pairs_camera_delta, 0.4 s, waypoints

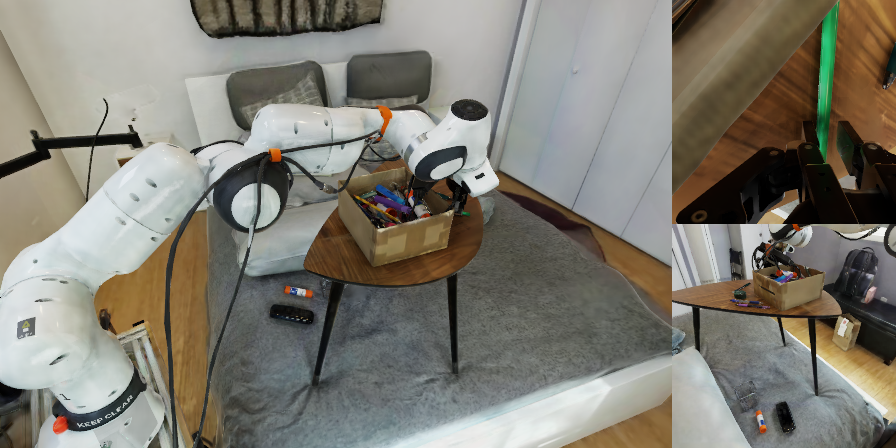R 332 -41 961, 23 52 82, 37 -83 42, 16. Camera 552, -1 -81 -58

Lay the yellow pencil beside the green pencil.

position x=-19 y=-61 z=-51 rotation rx=-2.4 ry=-0.1 rz=+2.6 grip=+1
